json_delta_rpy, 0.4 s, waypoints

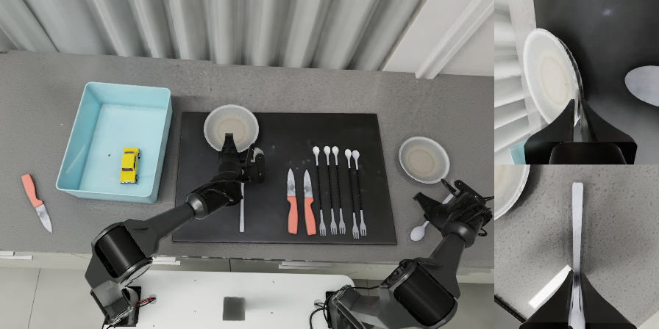R 228 -524 26, 16 -16 -97, -72 -69 0, 6. L 387 28 44, 71 4 -70, -70 -4 -72, 5. Camera 0 -1 921, 38 -2 -93, 3 -100 3

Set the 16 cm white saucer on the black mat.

{"right": {"position": {"x": 1.9, "y": 2.1, "z": 36.0}, "rotation": {"roll": -4.5, "pitch": -4.5, "yaw": 0.7}, "grip": 0.00}, "left": {"position": {"x": -1.9, "y": -4.1, "z": 48.0}, "rotation": {"roll": 0.3, "pitch": -7.2, "yaw": -1.2}, "grip": 0.00}}
